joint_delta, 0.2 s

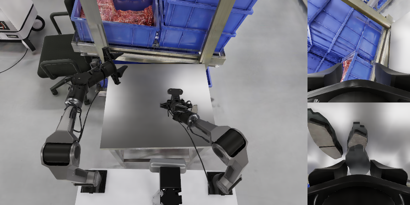R joints 39 109 -65 -50 29 79, 393 -90 53, 64 0 -77, 0 100 0, 39. L joints -1 94 -78 -79 39 -31, 457 167 314, 74 -63 -23, -46 -23 -86, 56. Camera -81 36 948, 47 -1 -88, 1 -100 2

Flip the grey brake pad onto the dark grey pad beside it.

R500504503489498511461 L500500500500500500501
